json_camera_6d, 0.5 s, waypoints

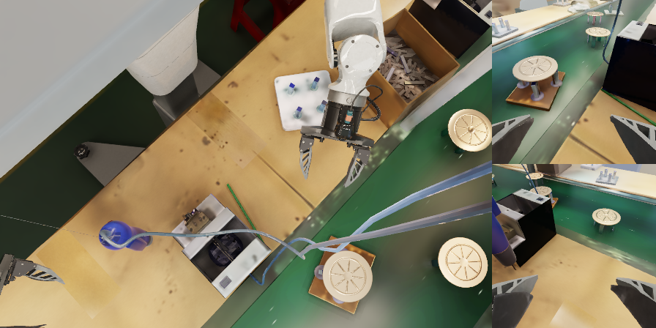R -353 250 712, 78 31 54, -23 95 -21, 79. L 172 28 851, -18 94 29, -98 -20 4, 79. Camera 968, 0 -24 -97
{"right": {"position": [-0.353, 0.250, 0.712], "rotation": [0.581, -0.043, -0.813, -0.225, 0.951, -0.211], "gripper": 0.079}, "left": {"position": [0.172, 0.028, 0.851], "rotation": [-0.101, 0.279, -0.955, -0.978, -0.203, 0.045], "gripper": 0.079}}

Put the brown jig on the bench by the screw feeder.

{"right": {"position": [-0.353, 0.250, 0.712], "rotation": [0.581, -0.043, -0.813, -0.225, 0.951, -0.211], "gripper": 0.079}, "left": {"position": [0.202, 0.063, 0.875], "rotation": [-0.101, 0.362, -0.927, -0.984, -0.173, 0.040], "gripper": 0.060}}
